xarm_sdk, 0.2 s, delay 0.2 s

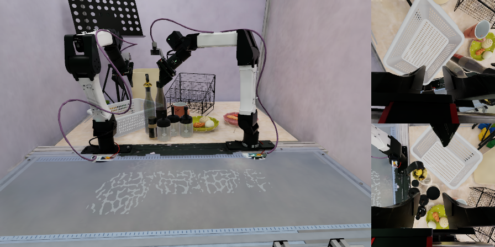R 208 81 247, 2 78 -63, 100 -4 -1, 62. L 263 257 234, 52 -20 -83, -11 -98 16, 46. Camera -816 3 429, 93 -3 -36, -4 -100 -1
right.set_servo_cartesian([207.9, 80.8, 246.7, -179.4, -51.0, 87.4])
right.set_gripper_position(613)
left.set_servo_cartesian([263.2, 257.0, 233.9, 169.1, -32.1, -0.7])
left.set_gripper_position(453)

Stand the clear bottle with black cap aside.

right.set_servo_cartesian([213.0, 90.6, 243.0, -179.0, -50.8, 84.9])
right.set_gripper_position(609)
left.set_servo_cartesian([263.2, 257.1, 233.8, 169.1, -32.1, -0.6])
left.set_gripper_position(444)
